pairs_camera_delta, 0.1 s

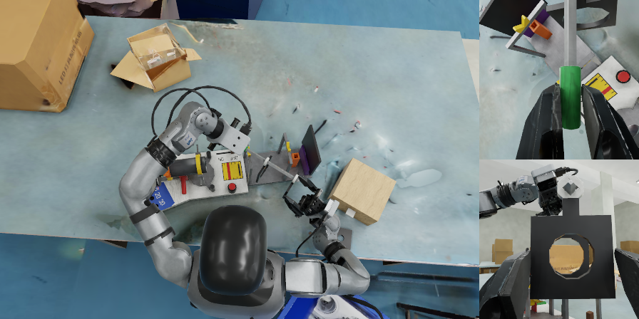R 148 77 833, -66 -64 -39, 55 -76 34, 65. L 0 -38 807, 56 32 76, -52 85 2, 16. Camera 983, 2 -38 -92

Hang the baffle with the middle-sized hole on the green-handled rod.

R: position x=-2 y=+0 z=+0 rotation rx=+0.2 ry=+0.1 rz=-0.1 grip=-41 | L: position x=+0 y=+0 z=+0 grip=-16
